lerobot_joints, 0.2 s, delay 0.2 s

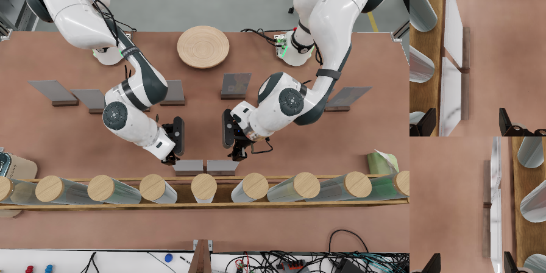R joints 23 36 8 -77 14 120 -68, 623 -89 230, -3 32 -95, 100 5 -2, 74. L joints -16 29 -18 -89 -8 127 64, 613 112 246, 1 -33 -94, -100 0 -1, 76. Camera 874 19 1046, -35 0 -94, -1 100 0
{"right_j1.pos": 23.4, "right_j2.pos": 35.7, "right_j3.pos": 8.2, "right_j4.pos": -77.5, "right_j5.pos": 13.7, "right_j6.pos": 120.3, "right_j7.pos": -68.3, "right_grip.pos": 83, "left_j1.pos": -15.6, "left_j2.pos": 29.2, "left_j3.pos": -18.4, "left_j4.pos": -88.7, "left_j5.pos": -7.8, "left_j6.pos": 127.2, "left_j7.pos": 63.6, "left_grip.pos": 85}

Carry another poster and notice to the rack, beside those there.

{"right_j1.pos": 26.9, "right_j2.pos": 21.3, "right_j3.pos": 7.6, "right_j4.pos": -97.2, "right_j5.pos": 9.7, "right_j6.pos": 124.9, "right_j7.pos": -61.5, "right_grip.pos": 84, "left_j1.pos": -17.9, "left_j2.pos": 16.4, "left_j3.pos": -18.4, "left_j4.pos": -106.3, "left_j5.pos": -5.3, "left_j6.pos": 129.5, "left_j7.pos": 57.0, "left_grip.pos": 84}
